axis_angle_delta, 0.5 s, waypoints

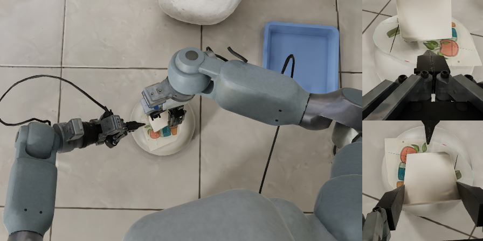R 376 -28 140, -2 22 -97, 99 13 1, 63. L 370 38 97, -1 -85 -53, -100 0 0, 0. Camera 96 12 1440, 19 -6 -98, -29 -96 0

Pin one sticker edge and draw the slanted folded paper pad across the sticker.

right position: 0.2 0.6 -0.2; rotation: 0.62 0.56 0.54 0.4; gripper: 2.2
left position: 0.0 0.0 0.0; rotation: 0.13 0.35 0.93 0.1
